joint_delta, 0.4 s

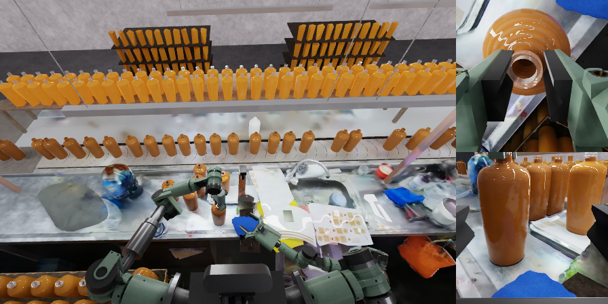R joints 107 -63 -140 -119 -36 25 70, 347 -60 144, 64 77 -4, 77 -64 0, 75. L joints 13 95 -41 -85 -69 118 -36, 408 77 197, 0 1 -100, -83 -56 -1, 21. Camera -86 8 1276, 62 1 -78, -1 -100 -2

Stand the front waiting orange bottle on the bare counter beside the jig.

R500500500500500500500499 L505499502495505496501479
